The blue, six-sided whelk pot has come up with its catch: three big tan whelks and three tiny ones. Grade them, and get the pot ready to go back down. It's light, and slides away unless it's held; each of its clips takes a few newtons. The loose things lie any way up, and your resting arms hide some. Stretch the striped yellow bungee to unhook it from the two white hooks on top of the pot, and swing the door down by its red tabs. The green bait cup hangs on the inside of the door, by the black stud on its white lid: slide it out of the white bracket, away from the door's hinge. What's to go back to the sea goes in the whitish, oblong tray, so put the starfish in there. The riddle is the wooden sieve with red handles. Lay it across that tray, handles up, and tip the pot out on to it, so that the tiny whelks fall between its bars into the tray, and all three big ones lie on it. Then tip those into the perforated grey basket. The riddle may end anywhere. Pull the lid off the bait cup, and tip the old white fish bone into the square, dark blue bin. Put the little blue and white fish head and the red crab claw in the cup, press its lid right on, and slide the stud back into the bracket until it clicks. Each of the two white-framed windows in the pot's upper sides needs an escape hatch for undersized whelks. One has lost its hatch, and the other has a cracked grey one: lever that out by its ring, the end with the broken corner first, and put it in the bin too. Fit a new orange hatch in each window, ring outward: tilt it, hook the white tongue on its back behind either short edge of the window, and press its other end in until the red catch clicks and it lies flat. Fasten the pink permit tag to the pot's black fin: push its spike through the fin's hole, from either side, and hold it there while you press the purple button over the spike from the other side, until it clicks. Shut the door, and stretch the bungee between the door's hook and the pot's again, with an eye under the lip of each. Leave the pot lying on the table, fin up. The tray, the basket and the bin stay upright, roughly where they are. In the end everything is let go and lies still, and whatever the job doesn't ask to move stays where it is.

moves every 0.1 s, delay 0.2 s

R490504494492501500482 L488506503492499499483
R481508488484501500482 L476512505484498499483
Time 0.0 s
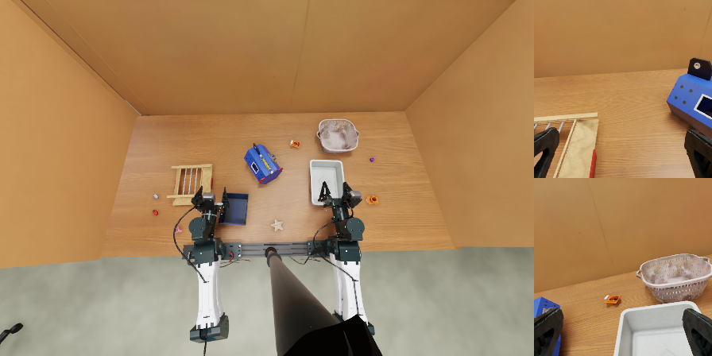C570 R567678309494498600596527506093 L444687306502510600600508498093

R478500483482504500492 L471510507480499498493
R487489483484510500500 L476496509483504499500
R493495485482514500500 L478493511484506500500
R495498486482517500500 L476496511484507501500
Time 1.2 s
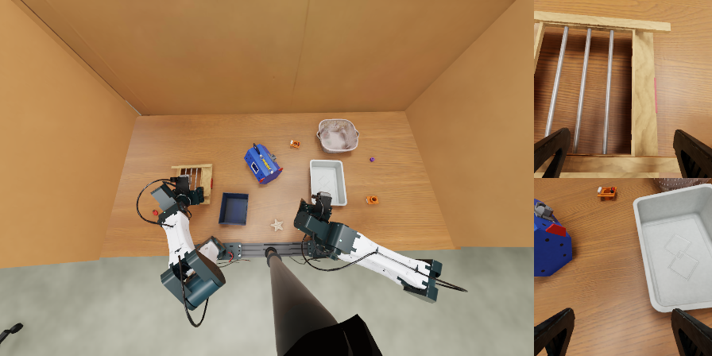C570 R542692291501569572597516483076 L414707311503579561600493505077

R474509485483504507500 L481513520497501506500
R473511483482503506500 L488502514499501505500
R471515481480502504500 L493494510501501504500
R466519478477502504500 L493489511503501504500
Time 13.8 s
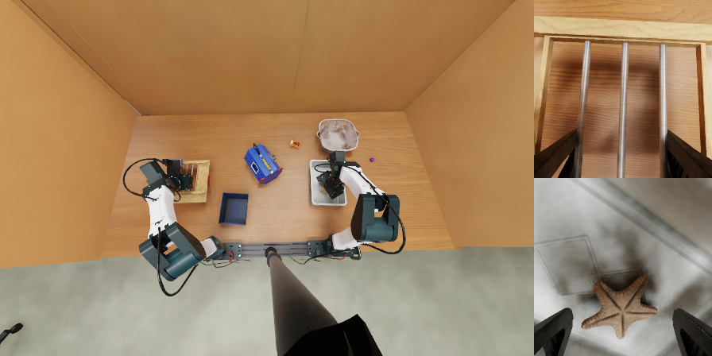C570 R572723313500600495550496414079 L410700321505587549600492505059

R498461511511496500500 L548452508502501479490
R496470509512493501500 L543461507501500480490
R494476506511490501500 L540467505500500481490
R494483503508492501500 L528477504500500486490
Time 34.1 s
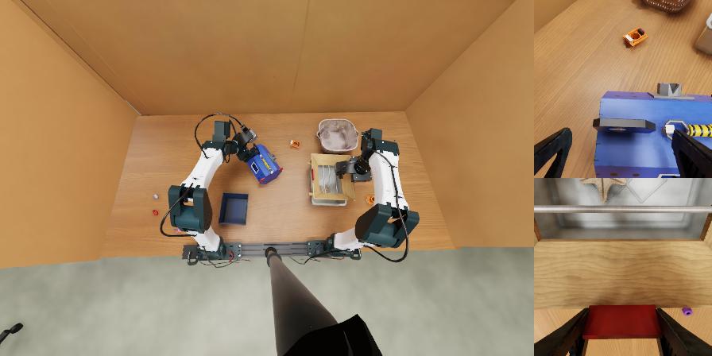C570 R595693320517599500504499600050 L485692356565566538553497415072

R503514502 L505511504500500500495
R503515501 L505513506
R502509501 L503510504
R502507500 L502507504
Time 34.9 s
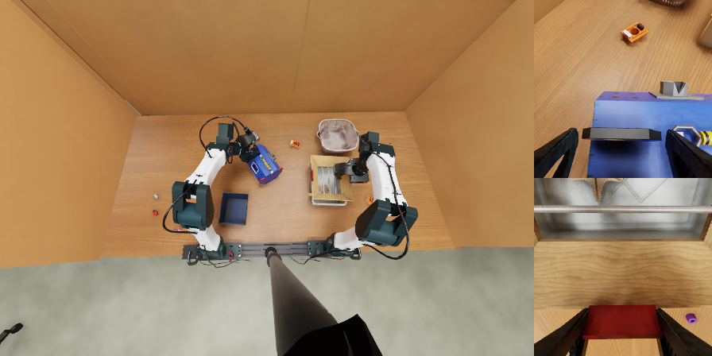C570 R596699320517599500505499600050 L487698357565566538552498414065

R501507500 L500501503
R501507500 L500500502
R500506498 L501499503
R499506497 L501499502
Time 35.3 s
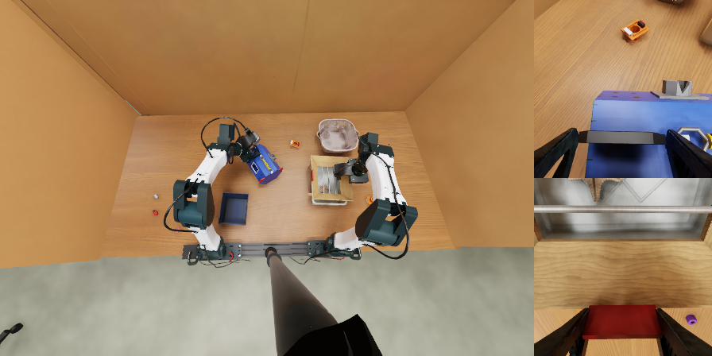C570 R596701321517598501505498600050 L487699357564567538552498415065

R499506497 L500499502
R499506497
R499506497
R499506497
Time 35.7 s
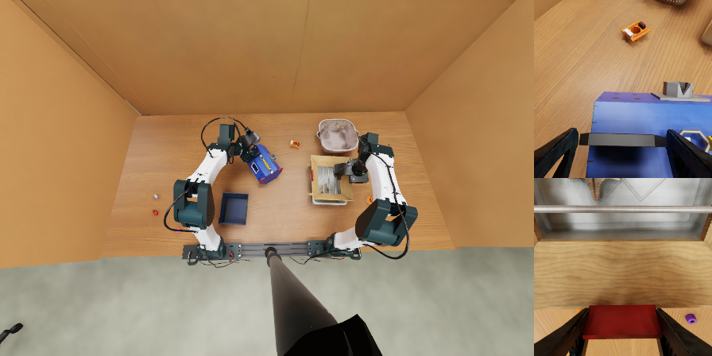C570 R596701321517598501505498600050 L488699357565566538553498415065

R499506497
R499506497
R499506497
R499506497
R499506498
R499506497
R499506497
R499503499499499500524 L500500501501500500460
R500500500500500500524 L500500501501500500460
R500500500500500500520 L499500500500500500460
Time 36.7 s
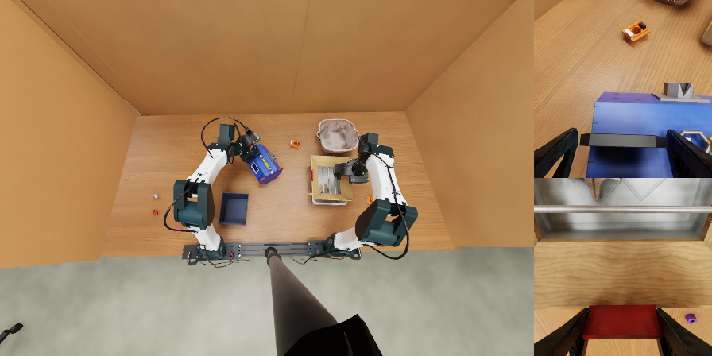C570 R596701321517598502505498600053 L488699358565566538553498415051

R500500500500500500500 L500500500500500500460
L500500500500500500460
hold
hold
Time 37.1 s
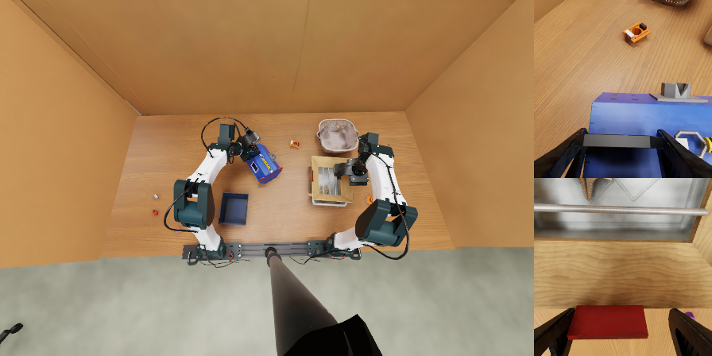C570 R597700322518598503505497600072 L488699358565566538553498415051

R500495499 L499492499500499500490
R500490498 L499485498500498500490
R497480499 L495481494500491500490
R495472501 L490478490500484500490
R492462509504500499500 L486476486500478500490
R490458511506500499500 L485473485501475499490
R491467511506500498500 L486470486502473498490
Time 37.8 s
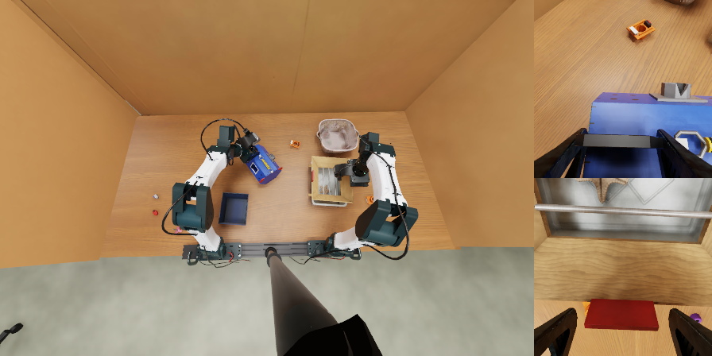C570 R596696319517599498505501600072 L485699355559568544561498421051

R493479510506500499500 L486468486502473497490
R496485507504500499500 L486466488504473497490
R496486506504499499500 L486465490505472497490
R496487507504499499500 L485464491507472496490
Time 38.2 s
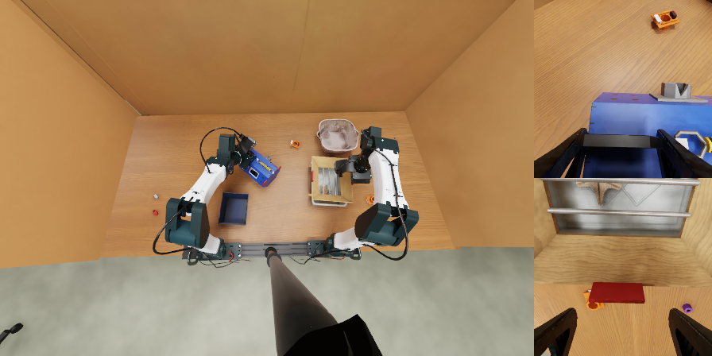C570 R594691320517599499506500600072 L480698348542572556581498442051

R496487507504499499500 L485464491508472496490
R497489505504499499500 L484466491508472496490
R499493503 L484467491508471496490
R499495501 L483469492509471496490
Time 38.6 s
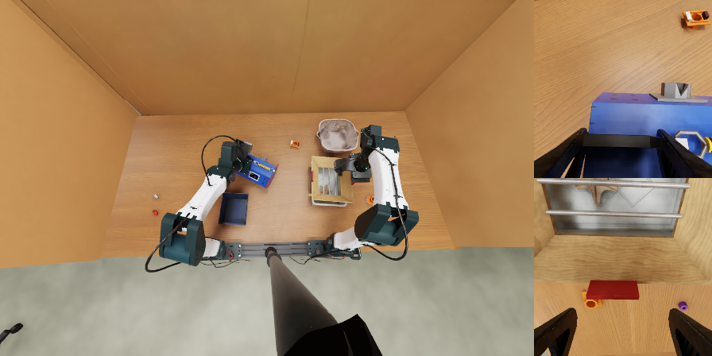C570 R594689322518598502505497600072 L476697343527573563592501461051

R500495501 L481471491509470496490
R500496500 L480475490509470496490
L480476490509469496490
L479478490509469497490
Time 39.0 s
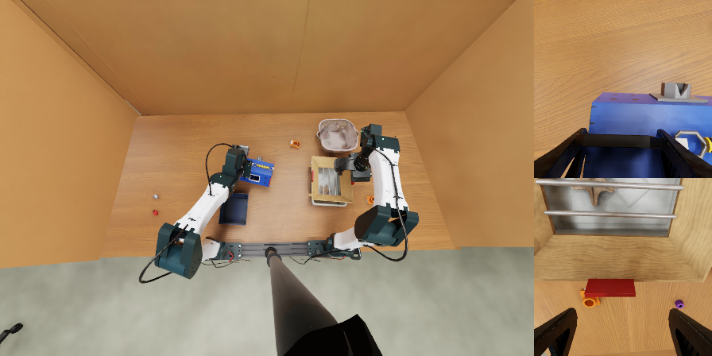C570 R593688322518598503505496600072 L472697339509572568599502484051

L476480489509468498490
L475482489509469499490
L474484490509470500490
L477484494509476501490
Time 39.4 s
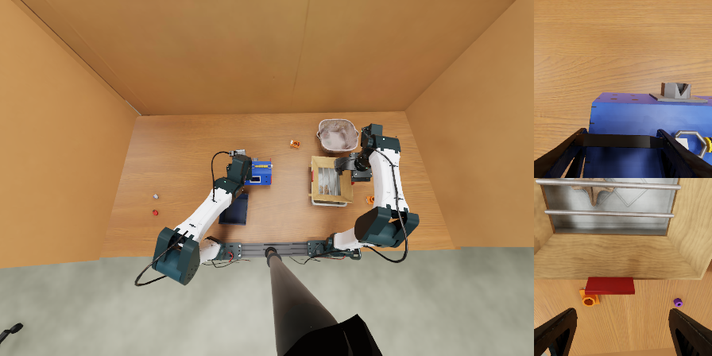C570 R593688322518598504505495600072 L470697334493572569600501509051

L478487496509481502490
L481489497508485502490
L484491497507487503490
L486492498506490504490
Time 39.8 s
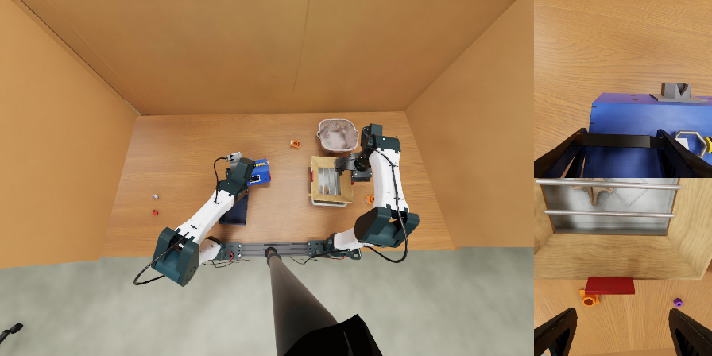C570 R593688322518598504505495600072 L466698332483571569597499525051

L487495499506492504490
L487497500505494504490
L488499499504495504490
L490499499503496504490
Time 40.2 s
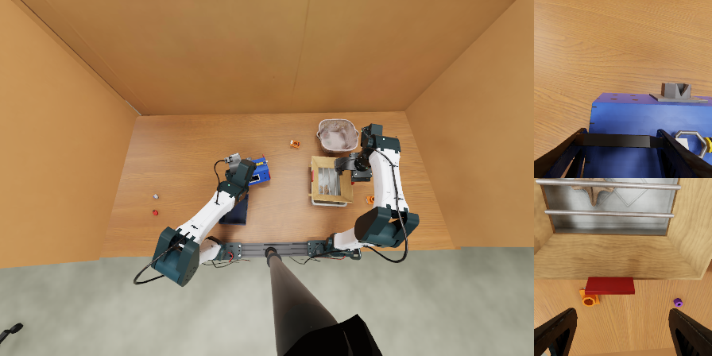C570 R593688322518598504505495600072 L465698332480568570596498529051

L491499498502496503490
L492499498501496503490
L492498497501497503490
L492498498501497503490
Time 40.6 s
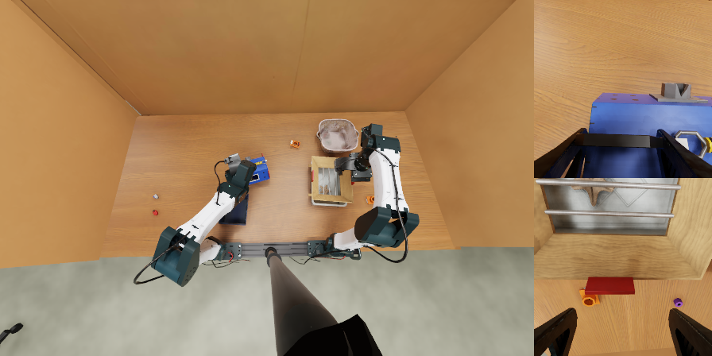C570 R593688322518598504505495600072 L465699332479567571595498530051

L492498498501496503490
L493498498501497503490
L493498498501497503490
L494498498501498503490
L496498499
L496498499
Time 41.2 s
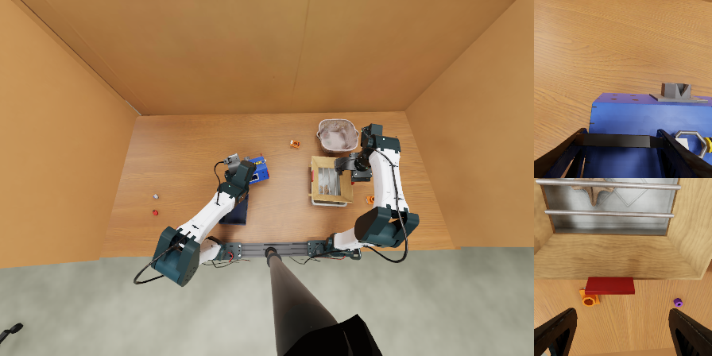C570 R593688322518598504505495600072 L464699332476566571594498533051

L497498499
L498498499
hold
hold
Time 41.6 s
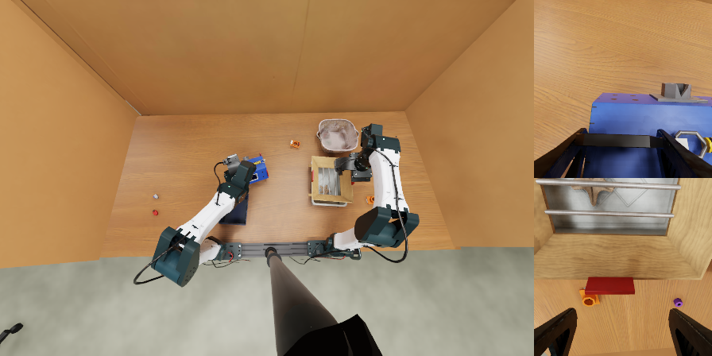C570 R593688322518598504505495600072 L463698332475566571594499534051

hold
hold
hold
hold
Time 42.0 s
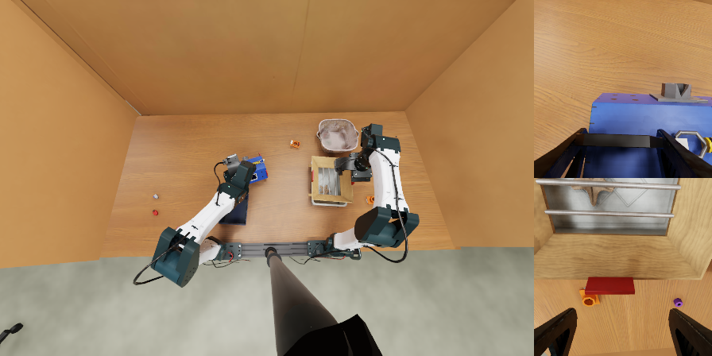C570 R593688322518598504505495600072 L463698332474565571594500534051

hold
hold
L501501500499501499514
L501501500499501499511
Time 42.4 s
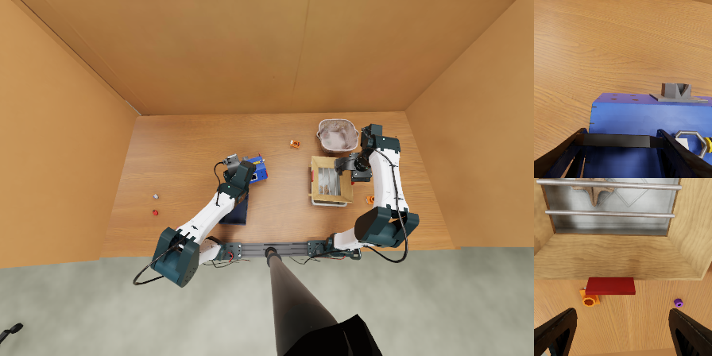C570 R593688322518598503505496600072 L462698332474565571594501534051

L502500500500501499509
L504499502501500497500
L504499502501499496500
L504499502501499496500
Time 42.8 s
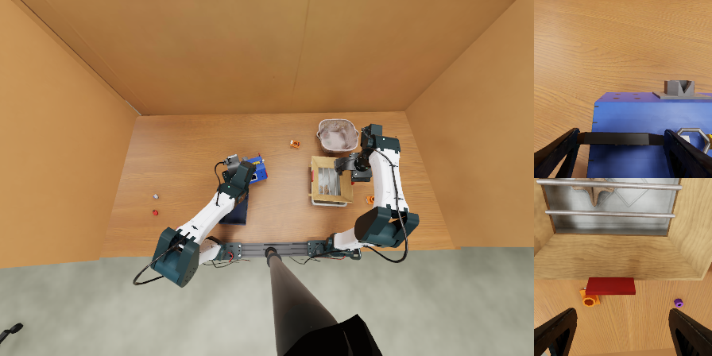C570 R593688322518598503505496600072 L462698331473566570594504533062

L504499502501500496500
L504499502501500497500
L504499502501500497500
L503499502
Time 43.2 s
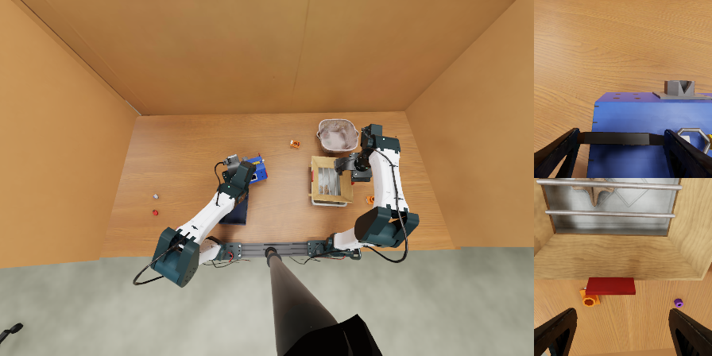C570 R593688322518598503505496600072 L462698331473566570594503533062

L503499502
L502499502
L502499501
L502499501
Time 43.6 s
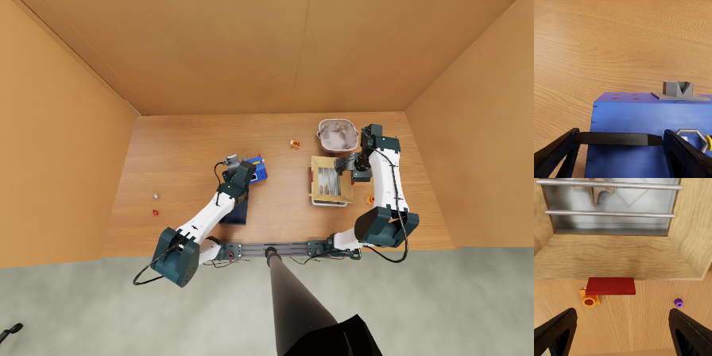C570 R593688322518598503505496600072 L462698331474566571594502534062

hold
hold
R487497509500498504465 L502492497
R475494517501497508465 L504485493
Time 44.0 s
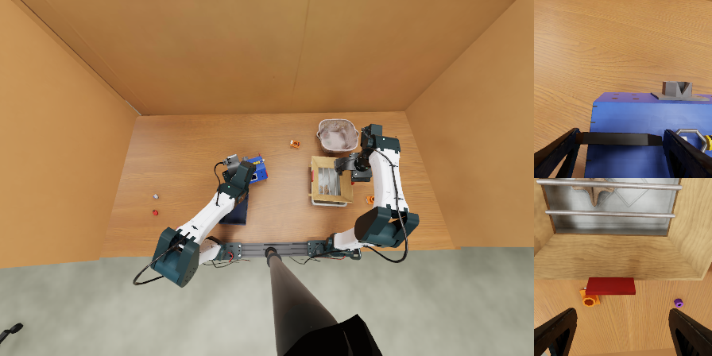C570 R593688322518598503505496600072 L462698331474566571594501534062

R464490527502495511483 L505477490
R458490532503495513500 L505470493503501499500
R456491532503495515500 L503469494504501499500
R456492531503496515500 L502471494503501500500
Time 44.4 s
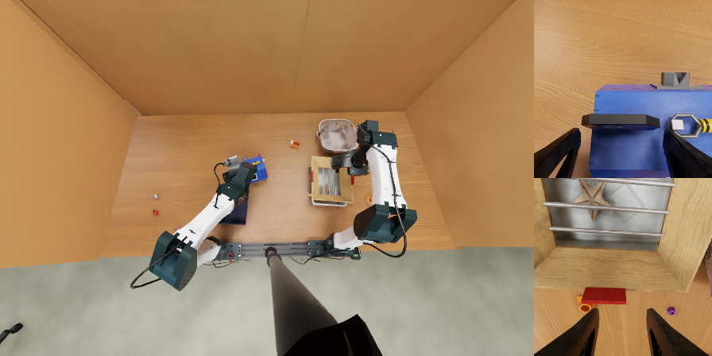C570 R586685326511599504500496600038 L464695328476568570595501532062

R454493529503496516500 L501477496503506500500
R452493527502496516500 L499481500504510500500
R451494525501495516500 L497485500503514501500
R450495524501495516500 L494493498501517503500
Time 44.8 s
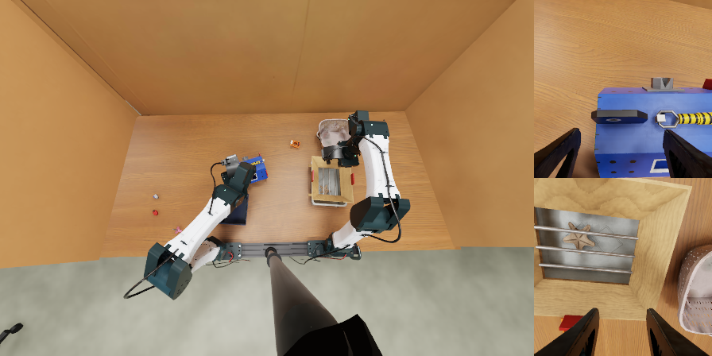C570 R573683334498600506496494600038 L465687327482565574596496527062

R449496522500495516500 L493502496499519505500
R448497520499495517500 L495505495498520505500
R447497518499495517500 L497505495498521505500
R446498516498496517500 L498504496499521505500
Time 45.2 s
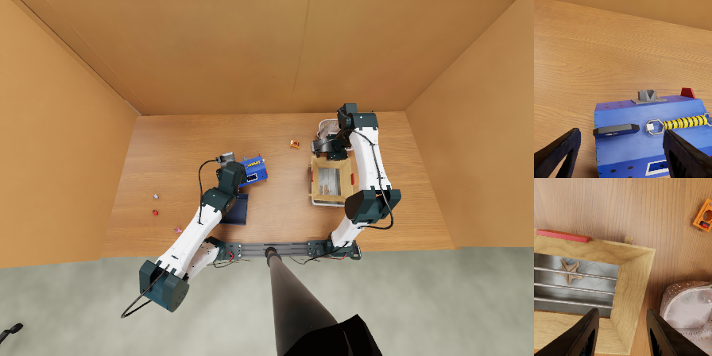C570 R558682341483598505490493599038 L463682328496561579599493511062

R446498514498496517500 L499504496499521504500
R445499512497495517500 L499504496499522504500
R445500509496495516500 L500505496500522503500
R444500508496495516500 L502504496500523503500
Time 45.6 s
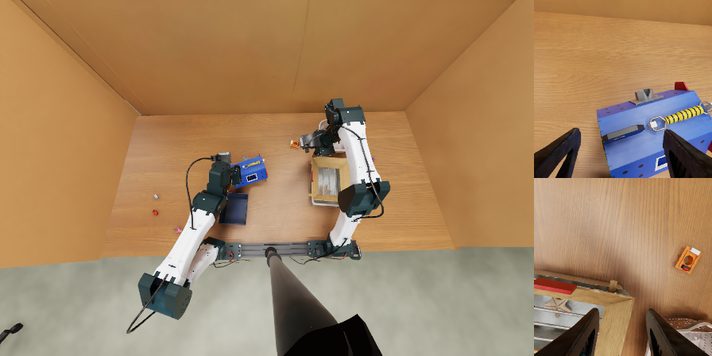C570 R545681344471596503486493599038 L461681328507560579600493497062

R444501505496495516500 L503505495500523503500
R445501503495495517500 L503505495501523503500
R445501502495495517500 L503504495501523502500
R445503501494495517500 L503504495501523502500
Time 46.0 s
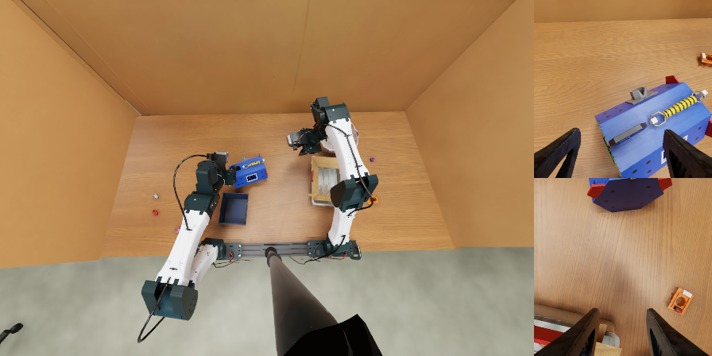C570 R530682345459591497480494598038 L459680328521559578597493479062

R444504498493495516500 L503504495501523501500
R444504497493495516500 L504504496501523501500
R445505496494495516500 L504501498502523501500
R445505496494494516500 L504496500504524500500
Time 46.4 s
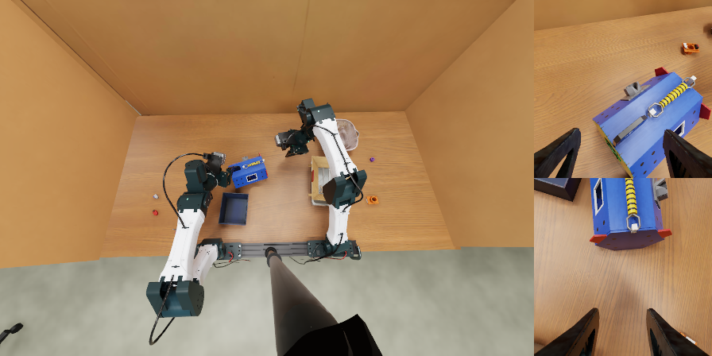C570 R513684343447584488474498597038 L457681327537558572591492460062

R446506494492494516500 L503493500505523500500
R448513493493495514500 L502493500506524500500
R451519492495497511500 L502494500507525500500
R460519489494498508500 L501494501507523500500
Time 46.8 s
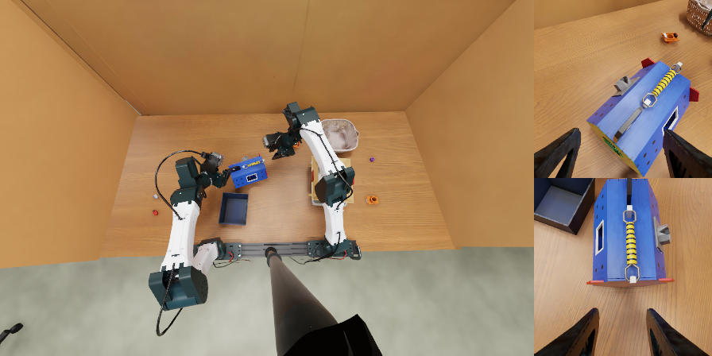C570 R500687342439578482469498595038 L457682327549557565583491445062

R475513488493499505500 L501493500508525500500
R486505493494500504500 L499492500509527499500
R492502497496501504500 L498492502511529499500
R493501498497500503500 L497492503513530499500
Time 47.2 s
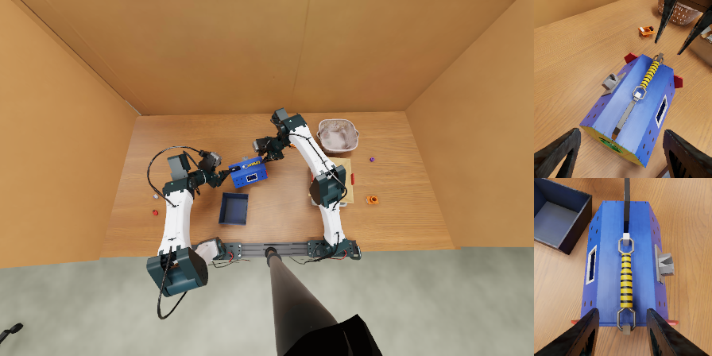C570 R492691340437575479467499595038 L456682326564556553569488429062

R493501498497500503500 L497504504515529499500
R493499498498500503500 L496514506517527500500
R494499499498500503500 L496519504516522500500
R495500499 L502516505514516500500
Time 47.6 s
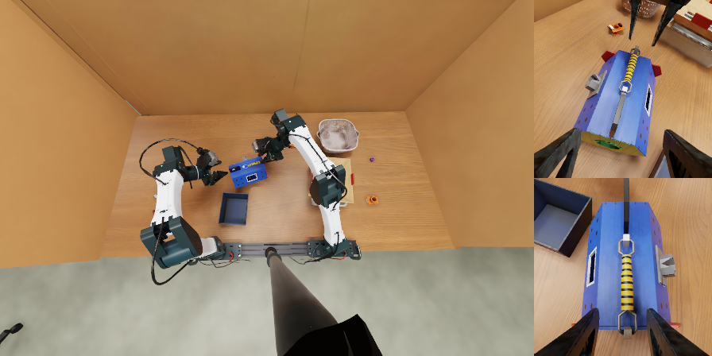C570 R491691340436573478468500595038 L454684326577553535548487413062

R496501500 L506510507512510500500
R497502500 L509507506508507499500
R498503501 L510508504504505498500
R500503501 L512510501500504497500
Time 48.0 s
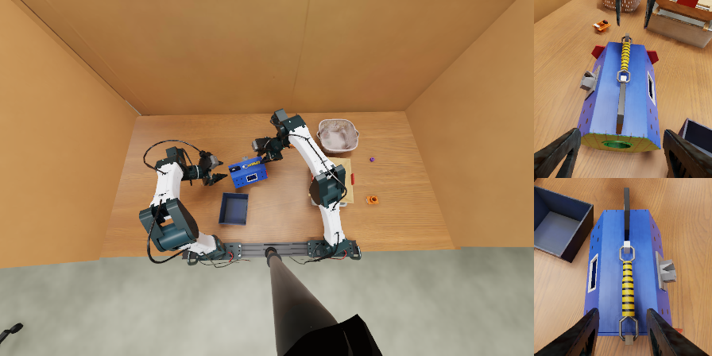C570 R490691339434572478468500595038 L454689328580551531537499407062

R500503501 L511512499499503496500
L512513498497503496500
L512515497496503496500
L511514497496502496500
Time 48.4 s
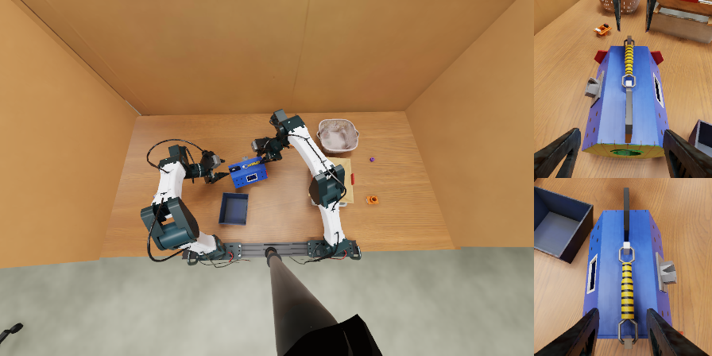C570 R490691339434572477468501595038 L456690329581550531535503406062

L509512495495501495500
L507510494494501495500
L507509495495501495500
L506508495495501496500
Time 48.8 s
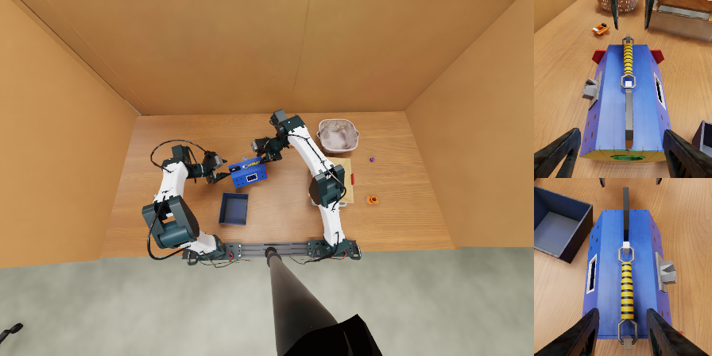C570 R490691339434572477468501595038 L457692330581550531534503406062

L506507495496501496500
L506507495496501496500
L505506495496501496500
L504504497497501498500
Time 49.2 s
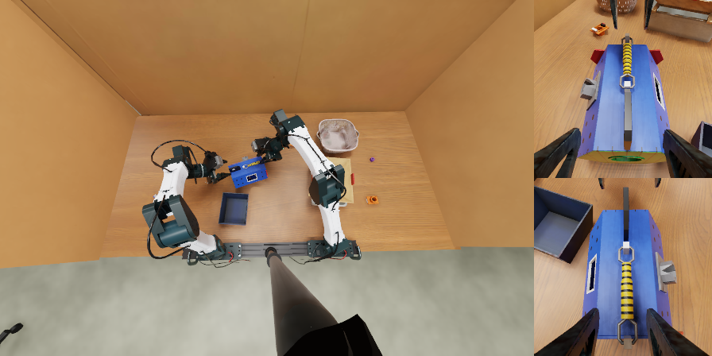C570 R490691339434572477468501595038 L458693329582549530533501406062

L502501499
hold
hold
hold
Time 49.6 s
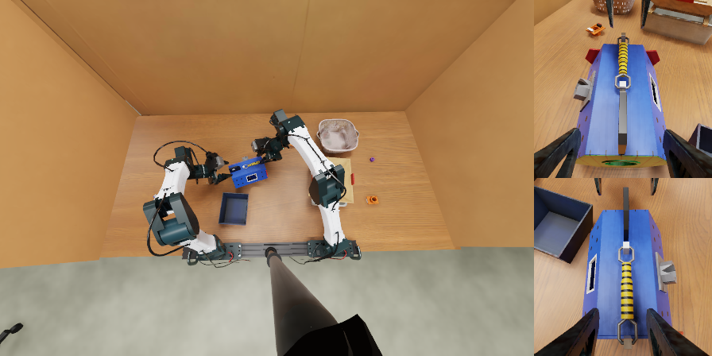C570 R490691339434572477468501595038 L459693329583548528533499406062

hold
hold
R498505501 L501503501500500500474
R496510502 L503505502501500500474
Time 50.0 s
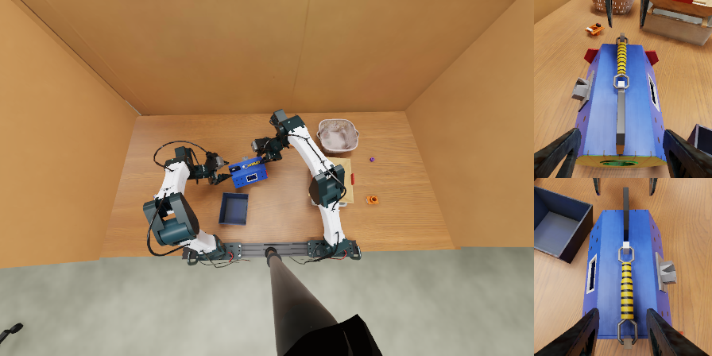C570 R490691339434572477468501595038 L459694329583548528533498406062

R493515499 L507507503500500500488
R492518495497500498500 L509507503
R493518492496500498500 L508506503
R495516493497500498500 L507506502
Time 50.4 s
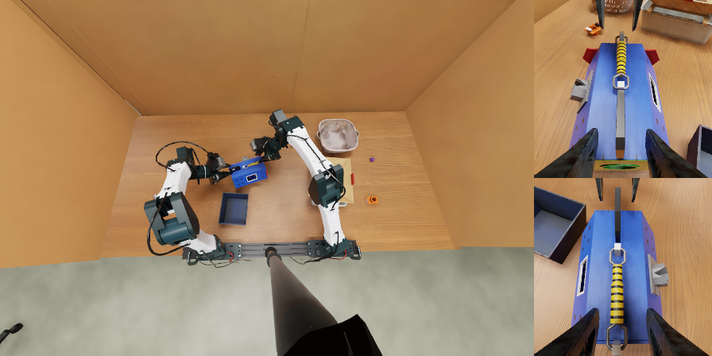C570 R487693341433571479468497595038 L461695329583548527532500405036

R496514494497500498500 L506505502
R497512494497501498500 L506505502
R497512494498501498500 L505504502
R497513493497501498500 L505504502
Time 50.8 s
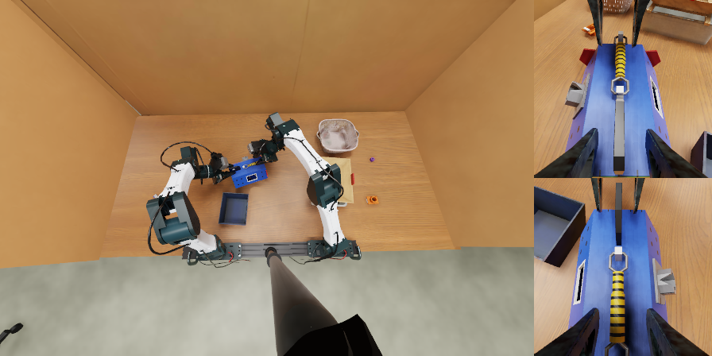C570 R485696340433571479467498595038 L463697330583548527532499405036

R498508494498500498500 L504504502
R500504496 L502502501
R501504497
R502503497
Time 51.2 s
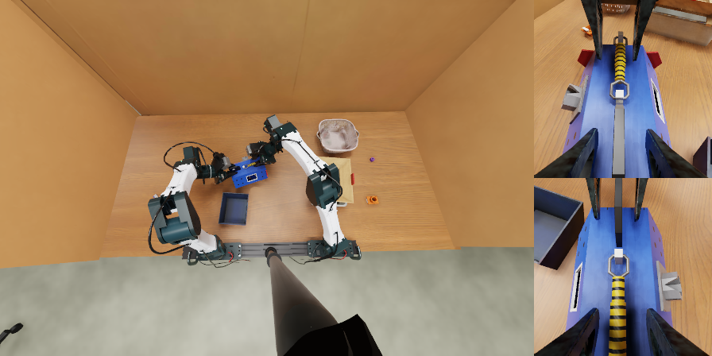C570 R483699339433571478468499595038 L465698330584548527532498405036

R502503497
R502504497
R502503497
R502502498
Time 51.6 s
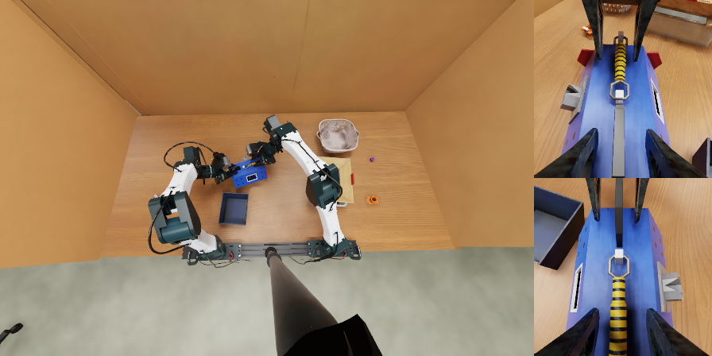C570 R484699339434571478468499595038 L465698330583548527532497405036

R501501498
hold
hold
R500498500
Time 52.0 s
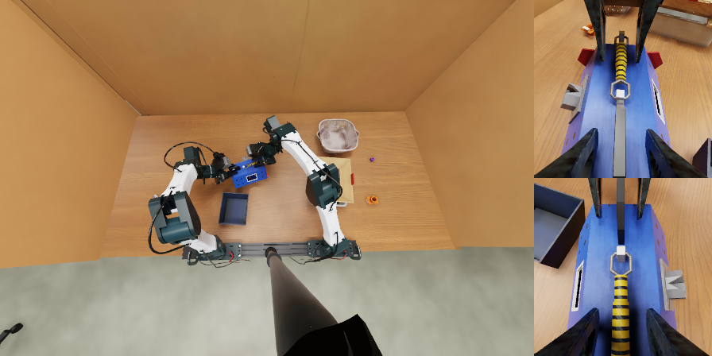C570 R484700338434572477468501595038 L465698330583548527533497405036

R500498500500500500461 L500500500501500501464
R500498500500500500461 L500500500501500501464
R500498501500500500487 L500499500501500500488
R500498501501500500489 L500499499499499500494
